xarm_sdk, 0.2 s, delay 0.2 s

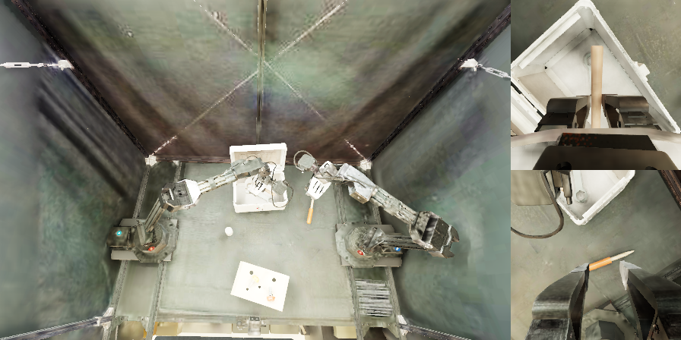R 179 -203 292, 19 28 -94, 83 -56 0, 32. L 224 -23 147, -4 -11 -99, -84 54 -3, 12. Camera -175 8 1137, 44 0 -90, 2 -100 1
right.set_servo_cartesian([179.0, -202.8, 292.2, -179.9, -19.7, 56.2])
right.set_gripper_position(500)
left.set_servo_cartesian([223.6, -23.5, 147.1, -178.4, -6.4, -122.8])
left.set_gripper_position(185)

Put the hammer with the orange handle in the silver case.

right.set_servo_cartesian([178.8, -202.8, 292.1, -179.9, -19.5, 56.2])
right.set_gripper_position(508)
left.set_servo_cartesian([226.0, -23.7, 97.8, -178.1, -7.2, -121.8])
left.set_gripper_position(0)
